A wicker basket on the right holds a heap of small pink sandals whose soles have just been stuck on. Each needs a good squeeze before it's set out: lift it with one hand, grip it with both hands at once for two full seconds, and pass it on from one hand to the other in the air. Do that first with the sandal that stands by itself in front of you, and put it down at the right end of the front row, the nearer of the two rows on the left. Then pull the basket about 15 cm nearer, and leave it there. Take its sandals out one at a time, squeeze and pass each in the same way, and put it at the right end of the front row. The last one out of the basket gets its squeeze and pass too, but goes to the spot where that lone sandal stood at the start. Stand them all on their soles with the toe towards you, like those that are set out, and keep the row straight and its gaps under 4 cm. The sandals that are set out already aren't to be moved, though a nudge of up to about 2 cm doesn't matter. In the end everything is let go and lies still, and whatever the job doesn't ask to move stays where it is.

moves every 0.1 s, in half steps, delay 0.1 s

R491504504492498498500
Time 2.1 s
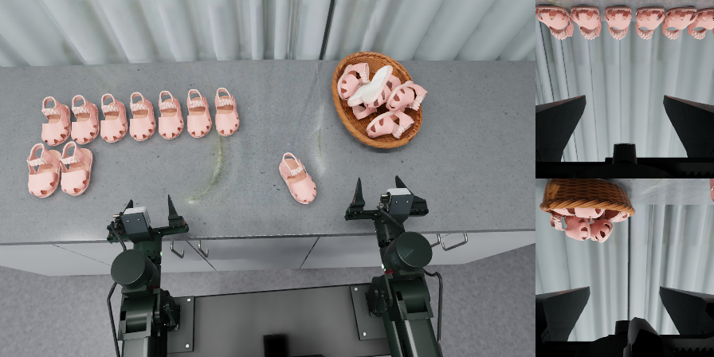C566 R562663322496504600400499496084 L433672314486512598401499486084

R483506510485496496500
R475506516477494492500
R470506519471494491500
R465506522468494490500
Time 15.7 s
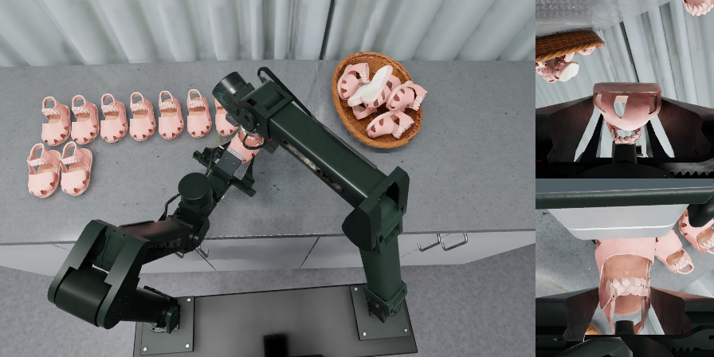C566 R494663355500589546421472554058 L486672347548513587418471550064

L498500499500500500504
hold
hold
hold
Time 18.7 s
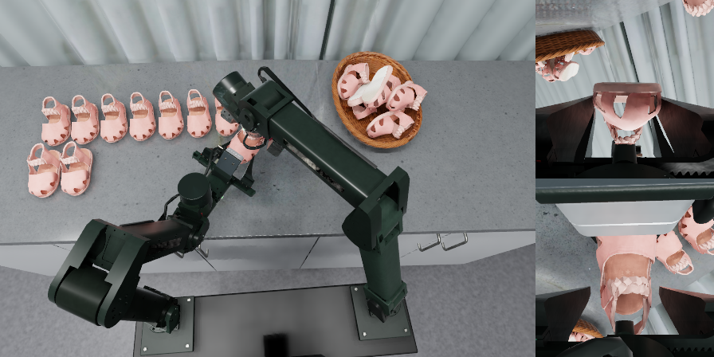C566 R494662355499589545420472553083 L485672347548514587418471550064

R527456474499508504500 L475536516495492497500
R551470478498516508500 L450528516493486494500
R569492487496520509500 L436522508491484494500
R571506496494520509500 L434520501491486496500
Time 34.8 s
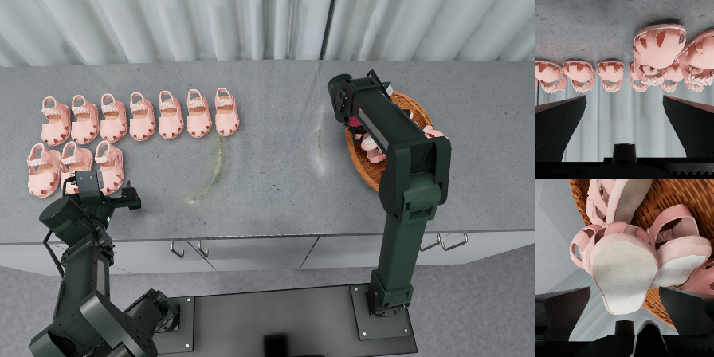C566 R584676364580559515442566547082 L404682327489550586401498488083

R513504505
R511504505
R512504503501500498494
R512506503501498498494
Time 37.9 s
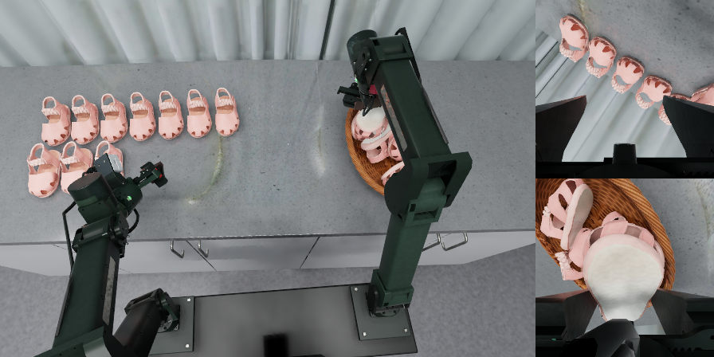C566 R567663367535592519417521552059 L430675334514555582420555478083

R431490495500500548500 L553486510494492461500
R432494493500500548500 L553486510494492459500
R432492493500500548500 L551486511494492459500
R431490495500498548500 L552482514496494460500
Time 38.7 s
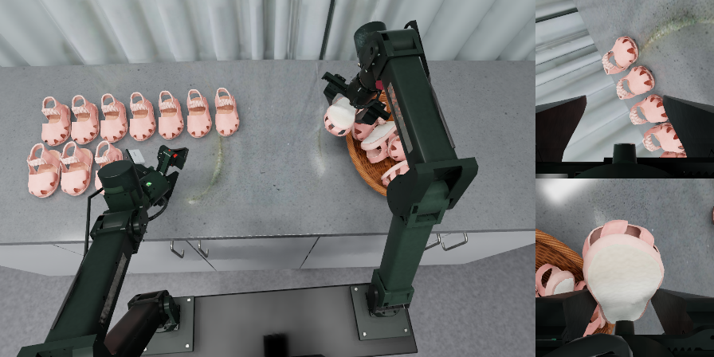C566 R544661365482597517419475553059 L451670338535548580457584468083

R429492496496496547500 L550484513495492462500
R429486496498496549500 L551488511494492461500
R427486495496494548500 L548488513495492462500
R427486495496494548500 L548488515495490462500
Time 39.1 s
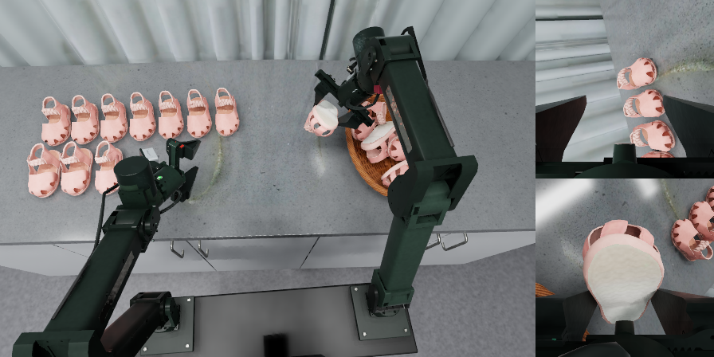C566 R533660364456589513428457554059 L461666340543541580480591464083

R427488495494494548500 L548486515495490462500
R427488494494492548500 L548484515495490462500
R427486494494492548500 L548484515495492462500
R427486494492490547500 L546486512496492460500
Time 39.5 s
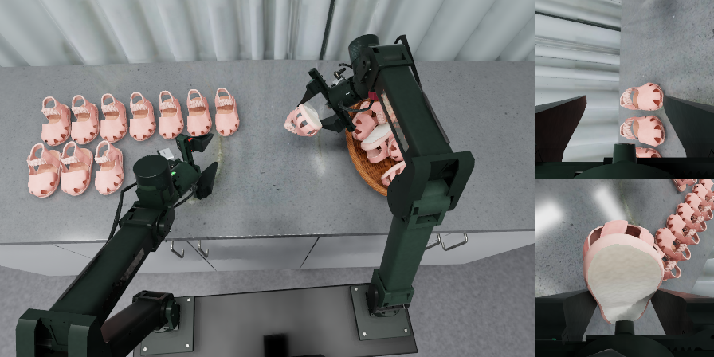C566 R522660363434575508440441555059 L471664343549532581504592461083

R429486494492490546500 L545486512495492462500
R450488495495492534500 L527490509496492474500
R458486495496492530500 L523492508497492479500
R460486496495492528500 L523494508497494479500
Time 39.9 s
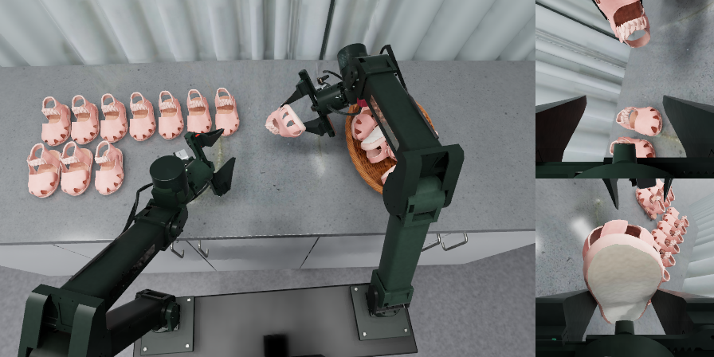C566 R512659362419559502452433556059 L479661345552524582524588459083

R460488496495492528500 L525494507499496481500
R465488493495492526500 L519494507498496483500
R469488494498494524500 L515496506497496487500
R474488495497494520500 L511496505499496489500
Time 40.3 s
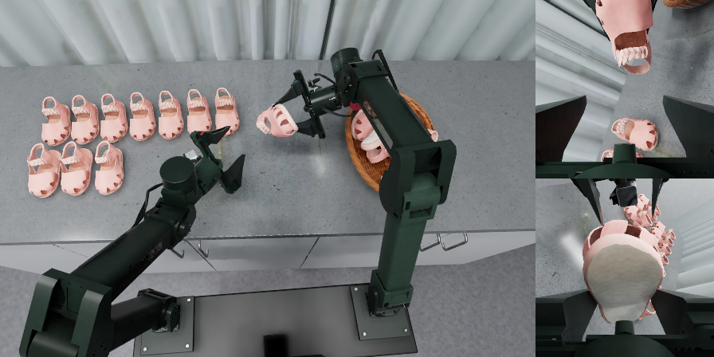C566 R506659362413549498458429557059 L483660346553520582535583458083

R476486496497494518500 L511494505501496490500
R483486495500494515500 L507494504502496492500
R483486495500494516500 L507496504500496494500
R481488495498494516500 L509498504500498492500
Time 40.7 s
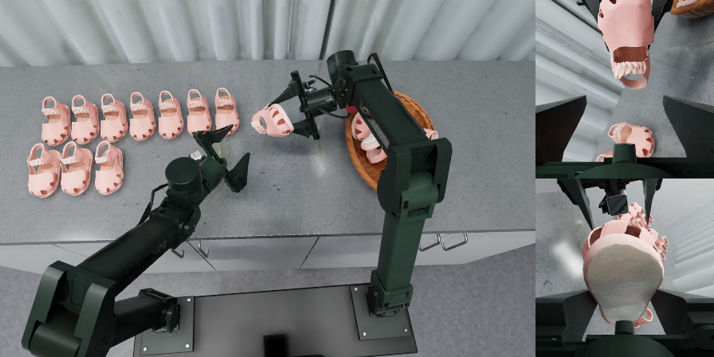C566 R504659362410544496462428558059 L486659346553517583541581458083

R481488493498494516500 L507498504500498494500
R487488495499496512500 L501496502
R493488496500496508500
R495488497502496509500
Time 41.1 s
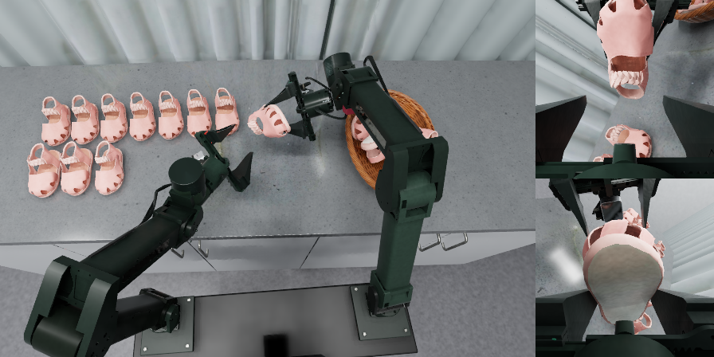C566 R502659362409540494464427558059 L487659347553516583544579457083

R495488495502496509500
R495488497502496509500
R497490497
R499494498
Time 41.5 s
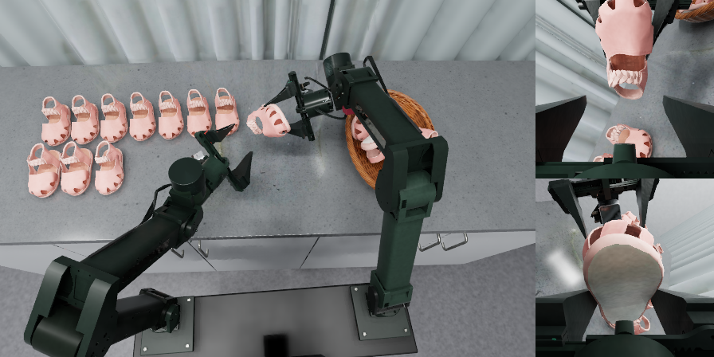C566 R501658361408538493466426558059 L487659347553516584544579458083

hold
hold
hold
hold
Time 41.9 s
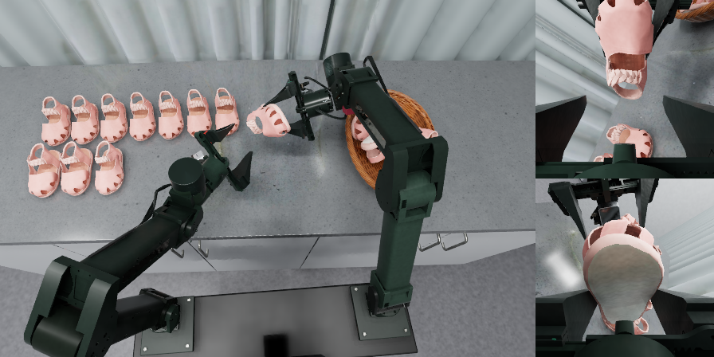C566 R501658361407537493466426558059 L486659347552515584544579458083

L515504514496502499500
L529504530492502498500
L534508538492502498500
L526512534
L520514528
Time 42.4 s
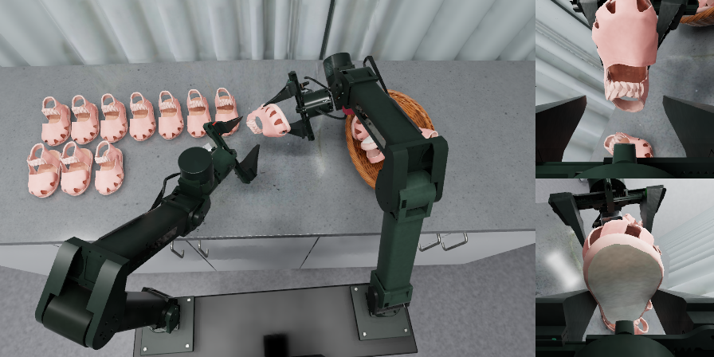C566 R501658361407537493466426558059 L491659352554517583544578455083

L516508525
L513504522
L510504517
L509504513
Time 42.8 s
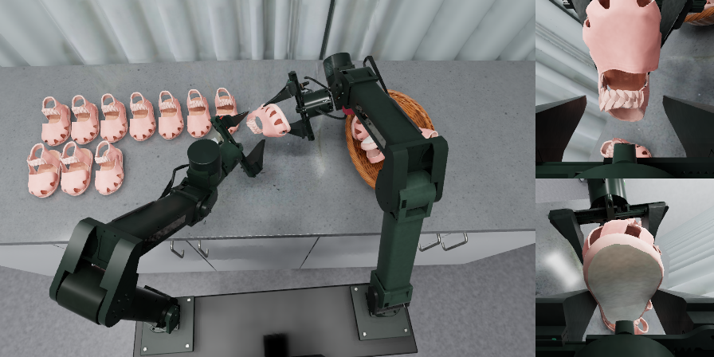C566 R501658361407537493466426558059 L494661357554518583544578455083

L508504510
L508504510498500499494
L507504512498500499494
L507506512498500499488
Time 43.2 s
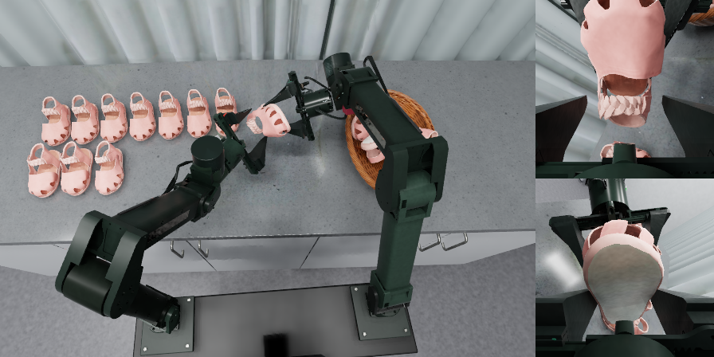C566 R501658361407537493466426558059 L496661359554518583544578455080

L504508507498500499488
L501506502498500499488
L500502500498498499488
L500502500498498499488
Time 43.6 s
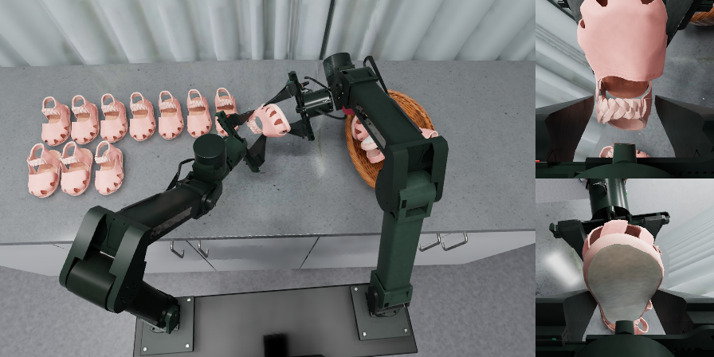C566 R501658361407537493466426558059 L496661360554518583543578455063

L502502501498500499488
L502502501498500499488
L500502500498500499488
L500502500498500499488
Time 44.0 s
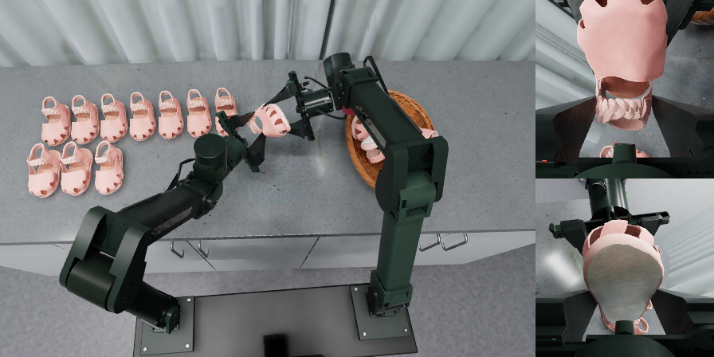C566 R501658361407537493466426558059 L496661360553518583544578455058

L500502500498500499494
L500502500500500500494
L500502500500500500494
L500502500500500500504
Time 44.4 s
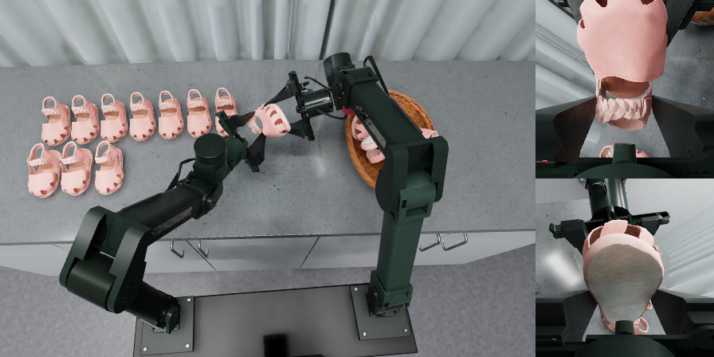C566 R501658361407537493466426558059 L497661360553518583544578455057

hold
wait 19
R500500500500500500524
R500500500500500500524
R499500502500502500516
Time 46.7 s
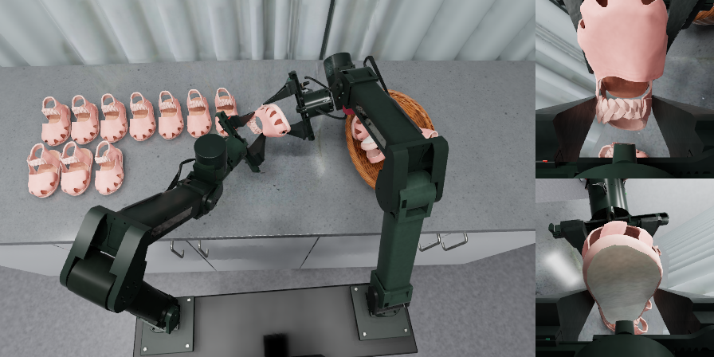C566 R501658361407537493466425557074 L496662360553518583544578455057

hold
hold
hold
hold
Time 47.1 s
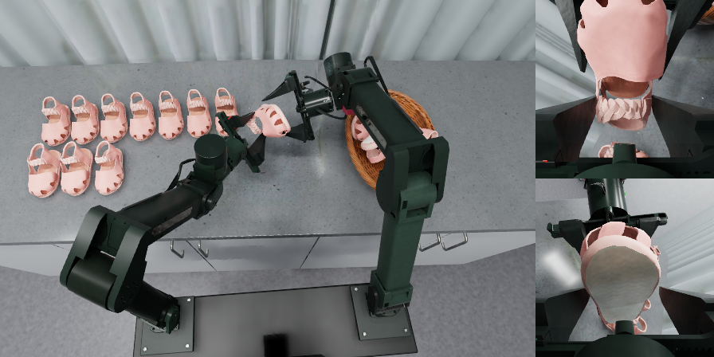C566 R501658361407536494467425557083 L496662360553519583544577454057

R516496500 L484500498502506509500
R534490503 L468504498501510519500
R554488498502504486500 L452510496500516531500
R564494494503508472500 L446516492501520537500
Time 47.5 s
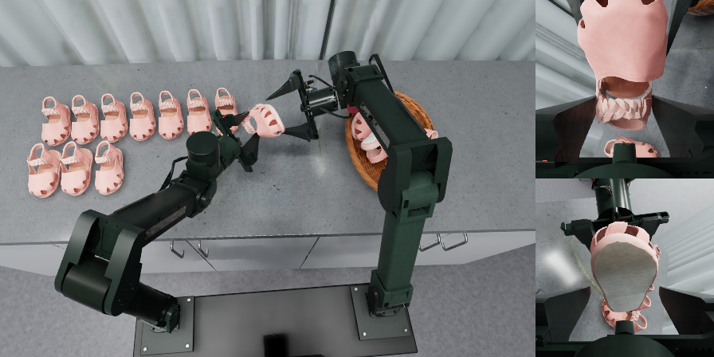C566 R505656362408538494466426558083 L492662361554522581537581454057

R564506486502510461500 L442514493500522539500
R563510481505512458500 L442512493502524542500
R561518479505514458500 L442514491502524542500
R563522479505514456500 L443514489502524542500
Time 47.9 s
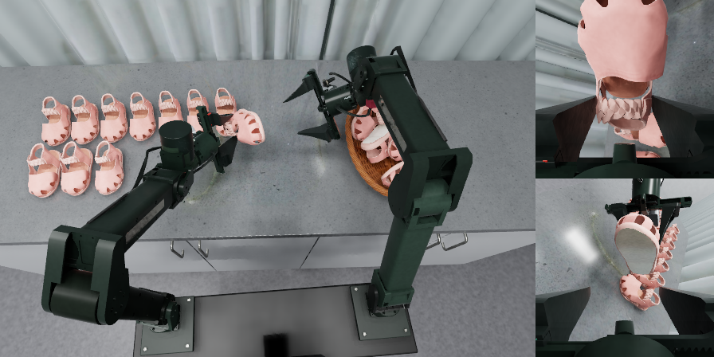C566 R516656359418557501454433559083 L479665360556536575511586450057

R563524479503514457494 L442514491502524540500
R563524479501514457494 L440512491502524540500
R564524477501516457495 L440514491502524540500
R564522477503516455500 L442516491500524541500
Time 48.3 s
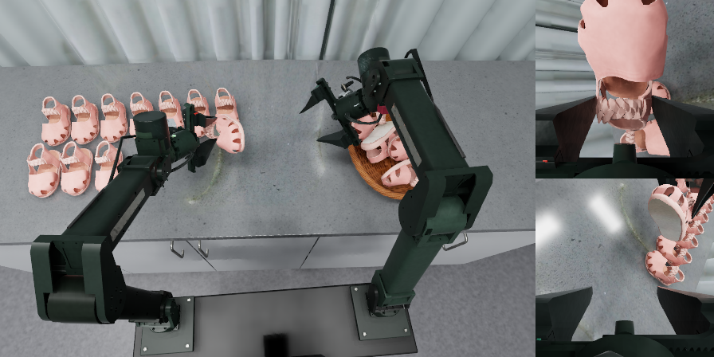C566 R527659355436576509443445561077 L467667359554549568483586451057

R566522478503516455500 L442518491500524541500
R566522478503516455500 L440518491500524539500
R564524477503516457500 L438518490500524539500
R563522479505516458500 L438516492502524542500
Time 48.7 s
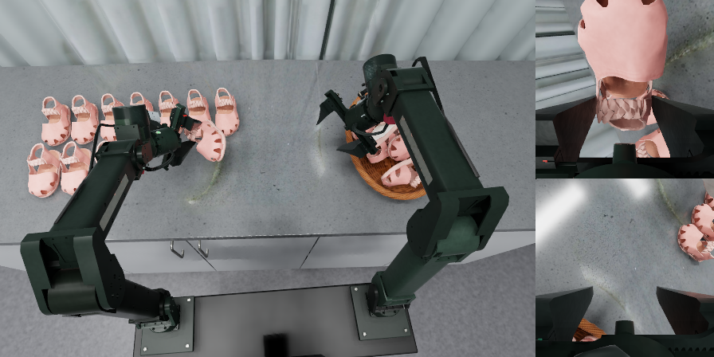C566 R538663350459590516436459566076 L455670358548563561457578454057

R565520480505516456500 L438516492502524542500
R565520480505516456500 L436518494502522542500
R567520480505516456500 L436518494500522541500
R567520480505516456500 L436518494500522541500
